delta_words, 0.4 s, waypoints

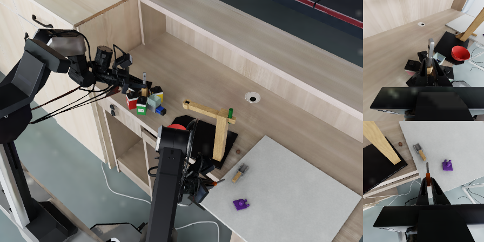R 91 998 607, 73 59 36, 46 -2 -89, 9. L -141 939 1002, 93 36 6, 9 -8 -99, 12. Camera 1073, 0 75 66, 100 0 0

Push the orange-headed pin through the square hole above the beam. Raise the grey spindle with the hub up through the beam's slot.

R left 73 up 116 away 77 tipaway 1 ccw 23 close 9 L right 50 up 50 near 96 tipaway 3 cw 27 tipright 4 close 12
